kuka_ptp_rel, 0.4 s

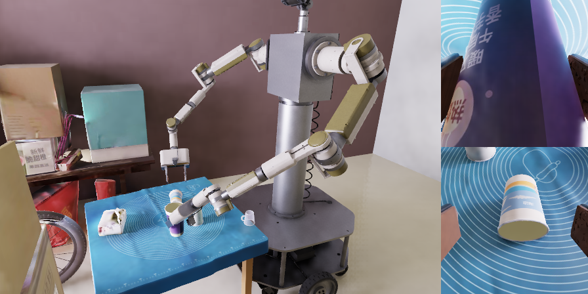R joints -36 61 -52 -44 -42 87, 545 -199 110, 12 73 -67, 98 -18 -3, 84. L joints 40 70 -42 48 -27 79, 616 140 103, 33 -62 -72, 86 51 -4, 73. Camera 787 1149 783, -32 -88 -34, -94 34 0

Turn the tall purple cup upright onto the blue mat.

R: PTP_REL {A1 -0.51, A2 2.12, A3 2.99, A4 -0.50, A5 0.56, A6 -1.19}
L: PTP_REL {A1 2.10, A2 4.29, A3 8.17, A4 -7.37, A5 -0.61, A6 10.05}
L: GRIP(66.3)
